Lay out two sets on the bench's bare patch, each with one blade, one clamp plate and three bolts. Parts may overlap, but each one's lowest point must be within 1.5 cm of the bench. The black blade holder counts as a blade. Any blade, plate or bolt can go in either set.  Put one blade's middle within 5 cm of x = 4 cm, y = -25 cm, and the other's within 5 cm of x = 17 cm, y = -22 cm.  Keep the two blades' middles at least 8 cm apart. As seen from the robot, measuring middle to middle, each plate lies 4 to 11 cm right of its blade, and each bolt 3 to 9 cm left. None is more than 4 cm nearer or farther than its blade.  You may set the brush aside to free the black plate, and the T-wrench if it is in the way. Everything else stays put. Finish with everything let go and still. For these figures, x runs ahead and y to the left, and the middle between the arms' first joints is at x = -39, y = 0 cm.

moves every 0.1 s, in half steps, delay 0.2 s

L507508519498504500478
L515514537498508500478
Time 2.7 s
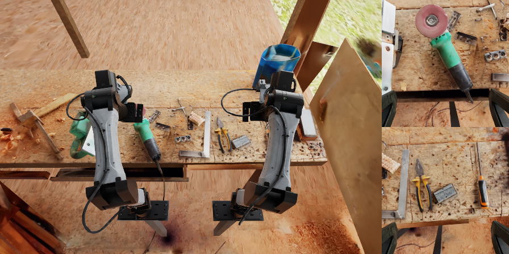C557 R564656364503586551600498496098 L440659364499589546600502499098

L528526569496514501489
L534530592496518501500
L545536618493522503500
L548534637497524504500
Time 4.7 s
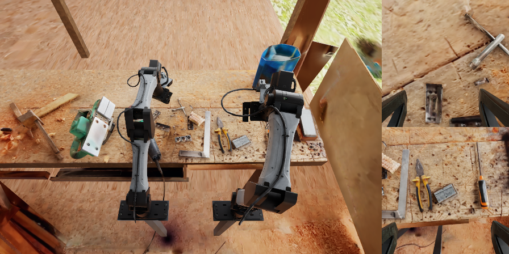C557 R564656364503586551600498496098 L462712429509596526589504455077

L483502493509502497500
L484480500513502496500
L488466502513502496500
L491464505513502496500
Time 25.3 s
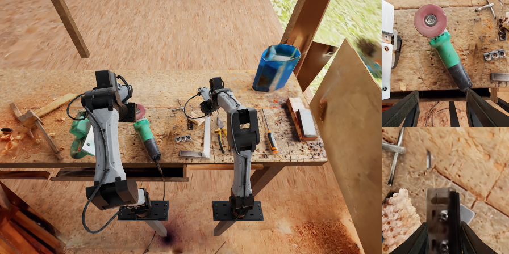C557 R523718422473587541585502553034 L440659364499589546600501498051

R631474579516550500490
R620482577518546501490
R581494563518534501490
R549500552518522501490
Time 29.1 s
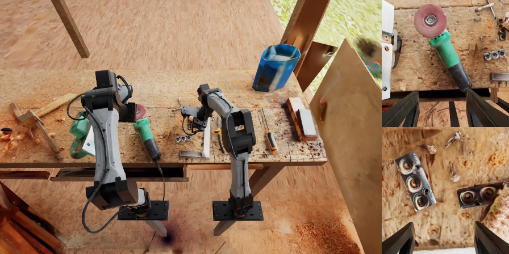C557 R502718389463593496511509599063 L440659364499589546600501498051

R463536480513466510500
R483536493507484509500
R490524498505492509500
R490502502507494509500
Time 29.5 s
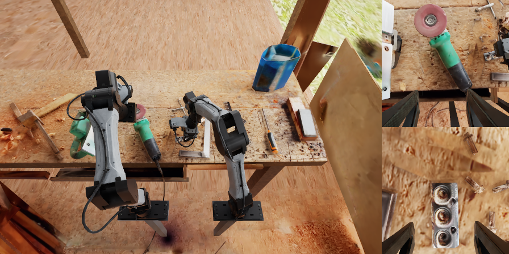C557 R492725381464593489481505598063 L440659364499589546600501498051

R491492505508494511500
R491494505507496509500
R494500501505496507500
R496508497503498505500
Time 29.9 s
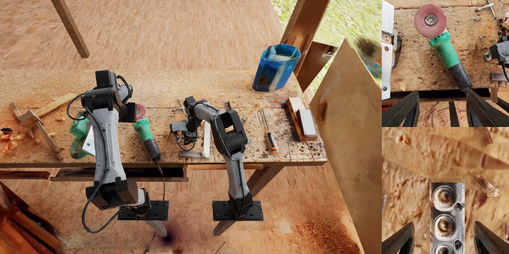C557 R492731380463592489479504598063 L440659364499589546600501499051

R499514496
R503514492
R505512493
R507512493
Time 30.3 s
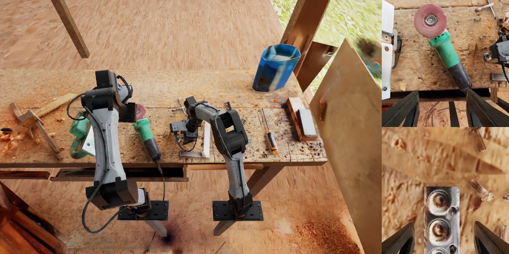C557 R491731381459591491479500598063 L440659364499589546600501499051

R507512493
R505512493
R505512493
R505512493
R507512493
R507512493499498496460
R507512493499498496460
R507512495501498494460
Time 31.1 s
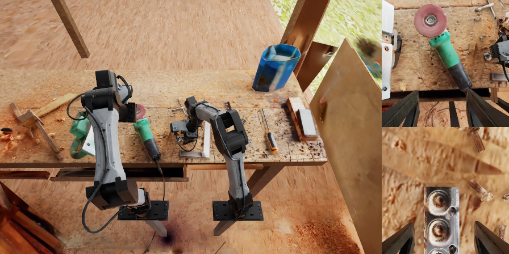C557 R490731381458590491479501598053 L440659364499589546600501499051

R509512495499498494470
R509512493499498494470
R509512495501498494470
R496460512506500501490
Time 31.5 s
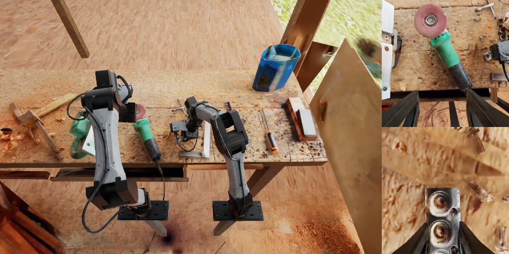C557 R490731381458590491479501598031 L440659364499589546600501499051

R484410528513500506490
R487378532515502508490
R483350542521504511490
R536356552520528513490
R590366560522552514490
R638384564521572511490
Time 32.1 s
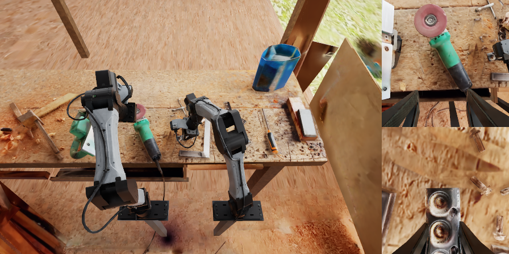C557 R492725381462592487481506598031 L440659364499589546600501499051

R659406555517580509490
R654428550513580506490
R651438546513580506490
R652440548515580506490
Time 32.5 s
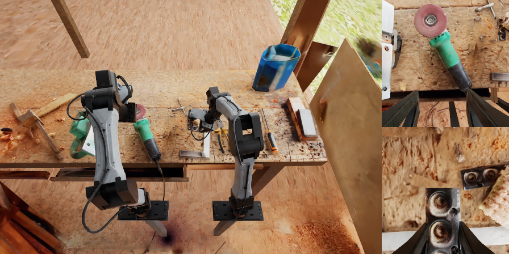C557 R516718388461592504517503598031 L440659364499589546600501499051

R652438548516582504490
R654438552517582505490
R654440554518582503490
R656444552516582502490
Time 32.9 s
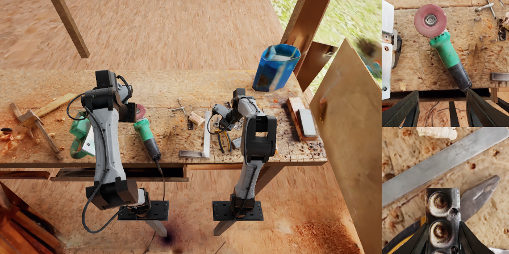C557 R543720394468593518558504581031 L440659364499589546600501499051

R658452555516582502490
R647464559516576500490
R636470561516570498490
R595484553516550498490
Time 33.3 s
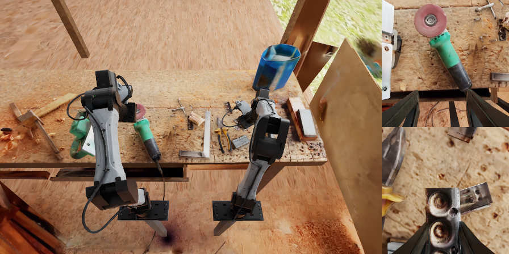C557 R569721398480593530587503549031 L440659364499589546600501499051

R563494548516534498490
R533494537516518498490
R518492529514510500490
R509492520512506500490
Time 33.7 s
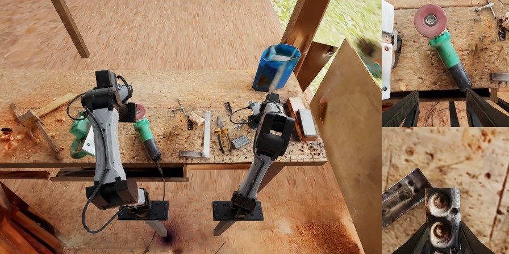C557 R584729403490593535597501525031 L440659364499589546600501499051

R508494515510504502490
R504498511508502501490
R503502507506502501490
R503504505504502503521
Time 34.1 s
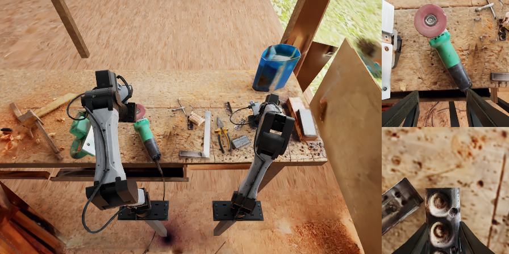C557 R585731405491592539597500523032 L440659364499589546600501499051

R502504500502502502521
R500504498500502502518
R497504495
R497504495
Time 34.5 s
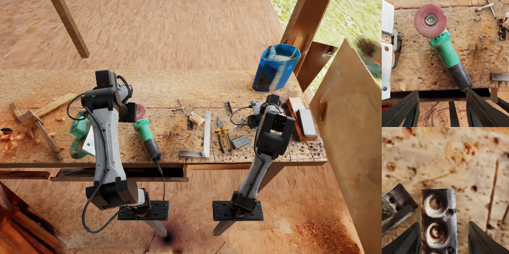C557 R586731407492591542598499522051 L440659364499589546600501499051

R497504495
R497504495
R497504495
R497504495
R497504495
R500454510506498501500
R506404525512498498500
R508366530515498496527
R512332540521500493527
R478308549528490492513
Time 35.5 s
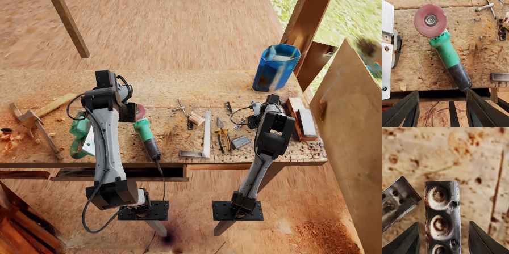C557 R585730404490593536598502521058 L440659364499589546600501499051

R442294546529482494500
R388322545531466495500
R347358547533456497500
R324400538528450500500
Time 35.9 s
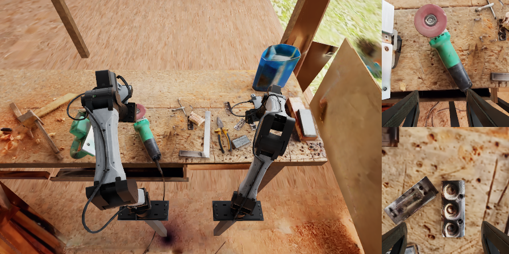C557 R580717405488594532597504525078 L440659364499589546600501499051

R319424529526450504500
R320438523523450506500
R321446521523450508500
R327454520521450509500
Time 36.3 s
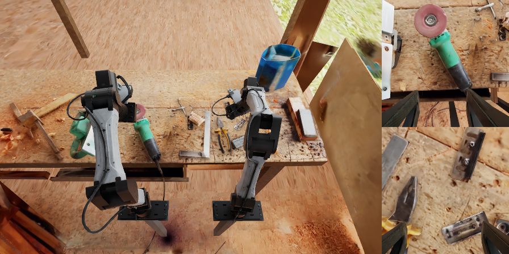C557 R553713409481593531587502549078 L440659364499589546600501499051

R335468519517452511500
R355482520514458512500
R370480529516464513500
R396470531518470513500
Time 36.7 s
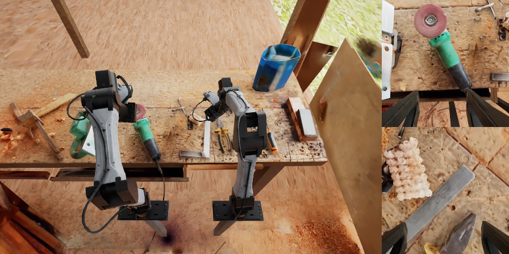C557 R526716408472592526572502569078 L440659364499589546600501499051

R414464533520476513500
R439460531518482513500
R455456529519488511500
R467444531519490511500
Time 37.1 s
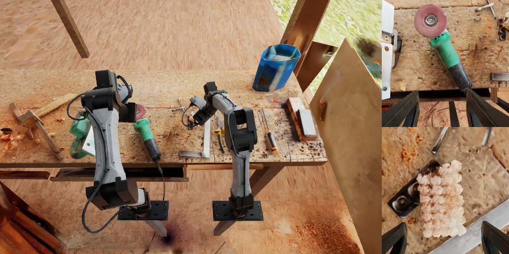C557 R512724408468592521563504578078 L440659364499589546600501499051

R471438530519492511500
R473436528519492511500
R473436528519494511500
R473436528518494513500
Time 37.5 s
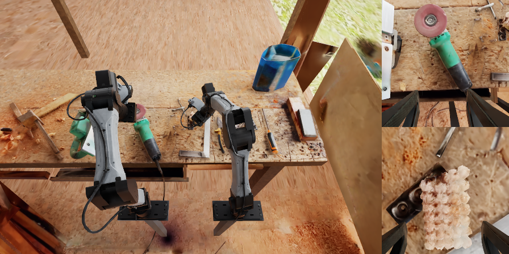C557 R511725408468592521561504579078 L440659364499589546600501499051

R474436526517494511500
R476440523515494510500
R483450516513496508500
R493466505507496505500
R497472504506498503500
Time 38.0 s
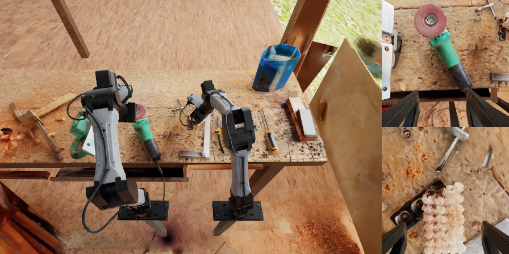C557 R508722411464590524559502580078 L440659364499589546600501499051

R499474504506500501500
R501480504
R502490502
hold
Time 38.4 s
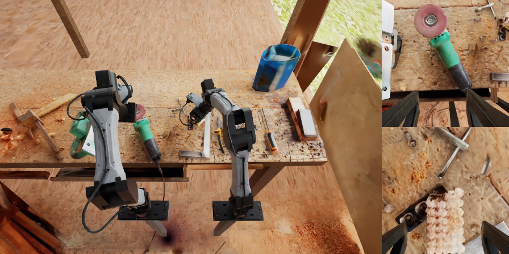C557 R507718412462589526558501581078 L440659364499589546600501499051

R502504498
R502504498
R502504498
R502504498
R502504498
R502504498
R502504498
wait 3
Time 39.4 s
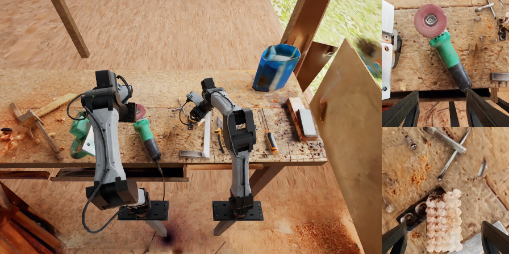C557 R507717412462589527558501581078 L440659364499589546600501499051

hold
R505508493498498500500
R508512489498496502500
R508530489
R508548489
R506556489
R506560489
R506560489494496501500
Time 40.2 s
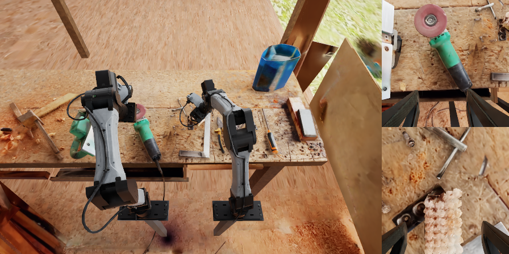C557 R508720412462588528558499581078 L440659364499589546600501499051

R506560487494496501500
R504558484492496499500
R505552483490496500500
R506546485490498500500
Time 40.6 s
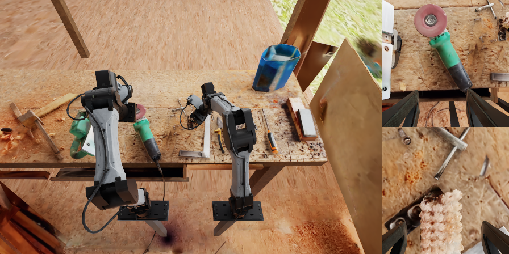C557 R507723412462587530558497582078 L440659364499589546600501499051

R508546487490498500500
R506546485490498500500
R506544487490498500500
R504542486490498500500
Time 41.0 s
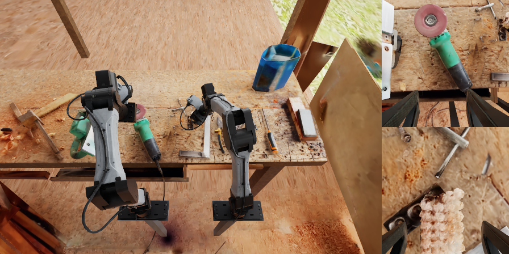C557 R507724412462587530558497582078 L440659364499589546600501499051

R504530490492498499500
R505514497
hold
hold
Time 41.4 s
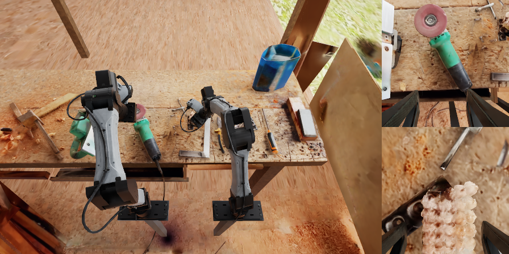C557 R507729410462589526556501583078 L440659364499589546600501499051

hold
hold
hold
hold
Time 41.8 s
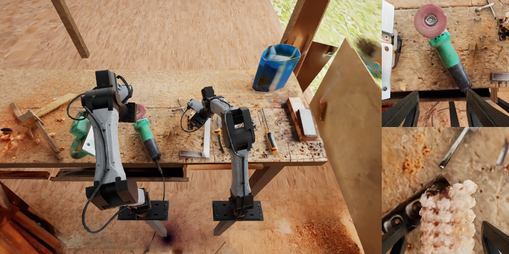C557 R508729410461589526556501583078 L440659364499589546600501499051

R500498502500500500460
R500498502500500500460
R500498502500500500460
R500498502500500500460
R500498502502500500460
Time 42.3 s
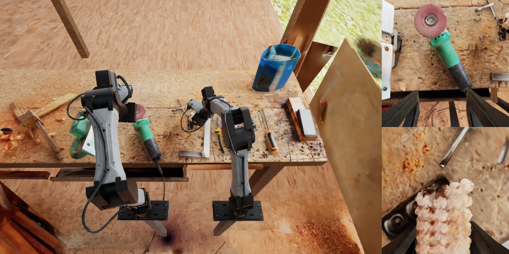C557 R508729410462589525556501583052 L440659364499589546600501499051

R500498502502500500460
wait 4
R500478502
R500458500
R499420504500502500490
R498382514504504501490
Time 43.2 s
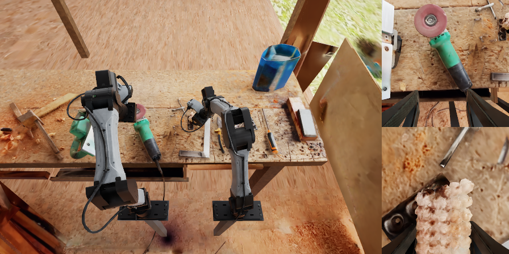C557 R508729410462589524556502583052 L440659364499589546600501499051

R497376560514540502490
R498388595518576501490
R502424606512606500490
R503458610506620499490
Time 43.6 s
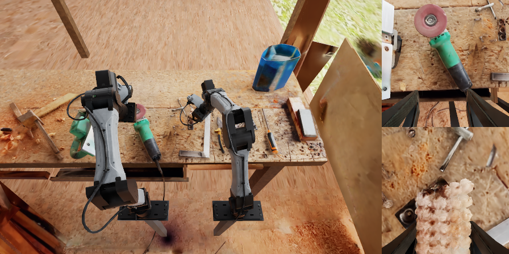C557 R509719412464590524563504578052 L440659364499589546600501499051

R502510593498618500490
R508538582496614499490
R511552558500588498490
R512550542507564497490
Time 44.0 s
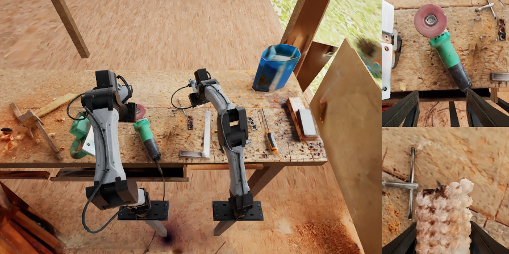C557 R508714429482589541593502537052 L440659364499589546600501499051

R509538524509540497490
R502528514509524497490
R497526504505514497490
R497536491499508496490
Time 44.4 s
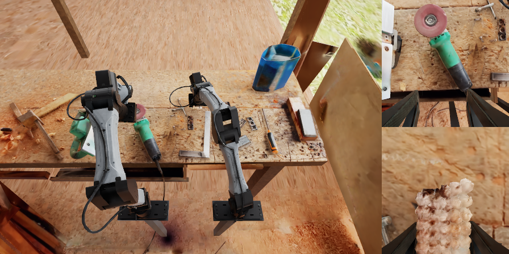C557 R510724436495589545600502507052 L440659364499589546600501499051

R498536490499506496490
R496536489497504495490
R496528489497504495519
R495522491499504496519
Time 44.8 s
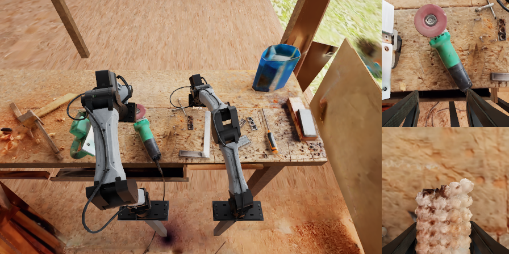C557 R510727437496589546600503504052 L440659364499589546600501499051

R495516491499502496517
R496516489497502493500
R496514489499502494500
R496514489499502494500
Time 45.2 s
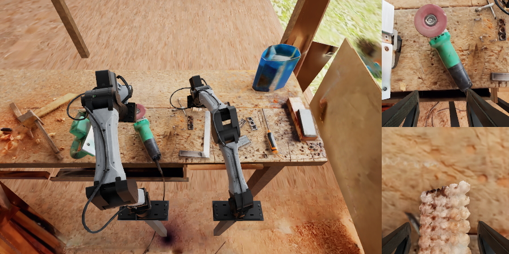C557 R510728437496589546600503504070 L440659364499589546600501499051

R498512490
R499504496
hold
hold
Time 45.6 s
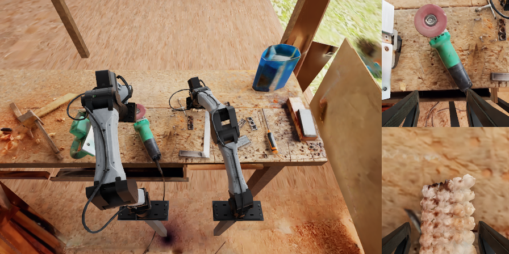C557 R509730436498589546600500504071 L440659364499589546600501499051

hold
hold
hold
R500478502
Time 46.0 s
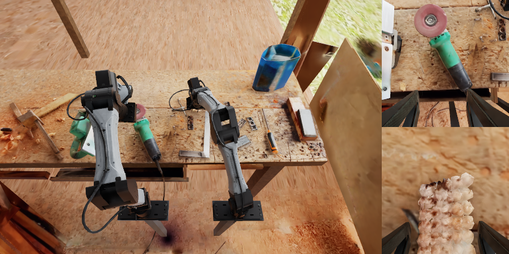C557 R510730436499589546600500503071 L440659364499589546600501499051

R500460502
R497422504
R494386513506500503500
R486352510511500506500
R482342497513500506500
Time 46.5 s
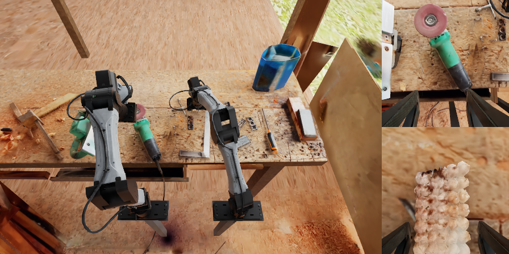C557 R511728433501592540600498503071 L440659364499589546600501499051

R468384446513500506488
R453408412517500507488
R450442381514500504493
R454476378512500504500
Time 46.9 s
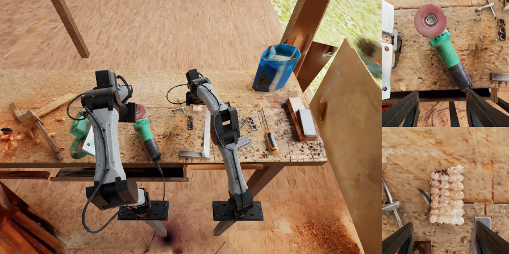C557 R508715428500591541600498503062 L440659364499589546600501499051

R473520411508504503500
R491546440504506503500
R502546474504506503500
R506538489504504501500
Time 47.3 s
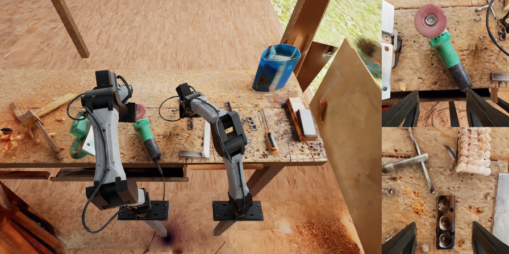C557 R499718410498590544600499505058 L440659364499589546600501499051

R502516502506502503500
R500512500
R503514496
R503518492
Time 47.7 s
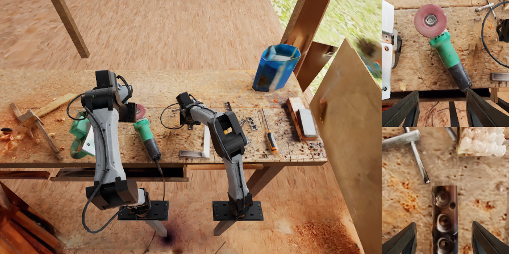C557 R500726407499589545600500503058 L440659364499589546600501499051

R503518492
R501518496
R500518500
R500524498
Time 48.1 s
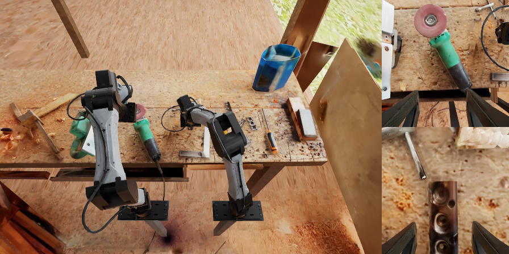C557 R500729407498589546600500503058 L440659364499589546600501499051

R501520496
R501514496
R501510496
R501510496
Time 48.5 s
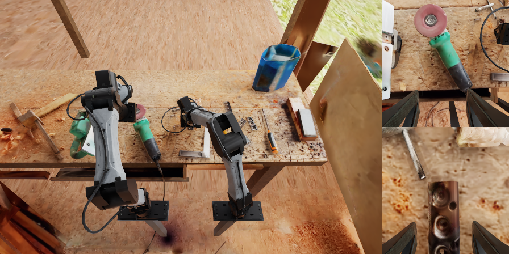C557 R500731407498588547600501503058 L440659364499589546600501499051

R501510496
R501510496
R501510496
R501510496
R501510496
R501510496
R501510496
R501508496
R501508496498500500460
R501508496498500500460
R501508494496500499463
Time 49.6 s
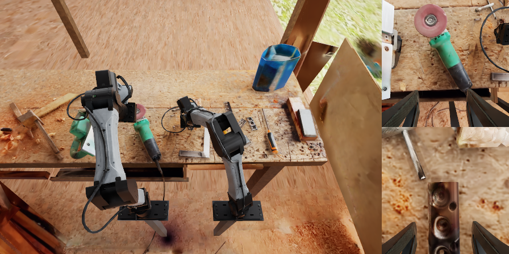C557 R500731407498588547600500503048 L440659364499589546600502499051

R501508494496500499470
R501508494496500499470
R501508494496498499470
R494454511506498503490
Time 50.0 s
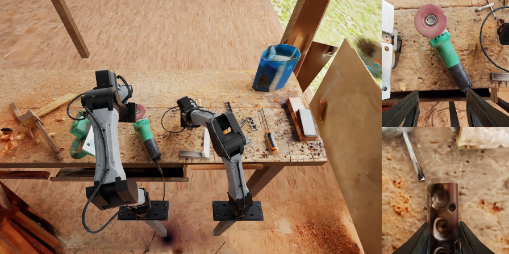C557 R500731407499588547600500502032 L440659364499589546600502499051

R486400526513498506490
R485366530515498506490
R483336534519498509490
R516318551522500512490
R553306561524502512490
R604334575525504510490
